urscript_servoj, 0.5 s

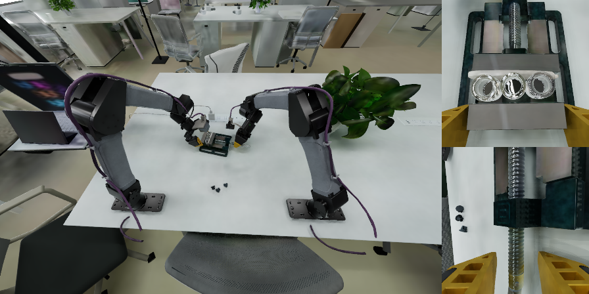R joints 29 140 107 -77 -46 -48, 285 -52 32, -56 51 -66, 70 -14 -70, 35. L joints -21 116 74 -41 39 79, 320 119 38, -14 -63 -77, -98 21 0, 80. Camera -79 2 554, 55 4 -83, 4 -100 -2
servoj([0.5142, 2.4404, 1.8663, -1.3452, -0.7994, -0.8451]) # right
rq_move(159) # right
servoj([-0.3579, 2.0213, 1.2848, -0.7134, 0.6893, 1.3831]) # left
rq_move(36) # left

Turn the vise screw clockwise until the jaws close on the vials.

servoj([0.6382, 2.1064, 1.4976, -0.8127, -0.4807, -0.6268]) # right
rq_move(147) # right
rq_move(63) # left
